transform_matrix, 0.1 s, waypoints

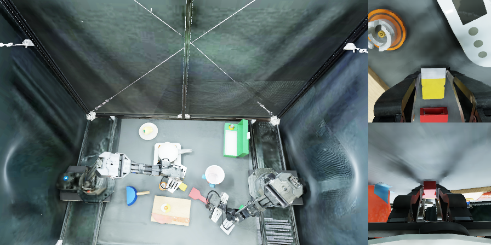R -79 -134 12, 37 64 -68, -86 52 1, 22. L 14 25 14, -1 3 -100, 88 -48 -2, 35. Camera -206 16 1263, 43 -2 -90, 2 -100 3
right matrix: -0.358 -0.856 0.373 -0.079 -0.572 0.517 0.637 -0.134 -0.738 0.015 -0.675 0.012; gripper: 0.022
left matrix: 0.481 0.877 -0.012 0.014 0.876 -0.481 0.026 0.025 0.017 -0.023 -1.000 0.014; gripper: 0.035

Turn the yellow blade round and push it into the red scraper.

right matrix: -0.353 -0.859 0.370 -0.079 -0.573 0.511 0.640 -0.134 -0.739 0.014 -0.673 0.012; gripper: 0.000
left matrix: 0.492 0.871 -0.012 0.008 0.871 -0.492 0.002 0.010 -0.004 -0.011 -1.000 0.018; gripper: 0.000
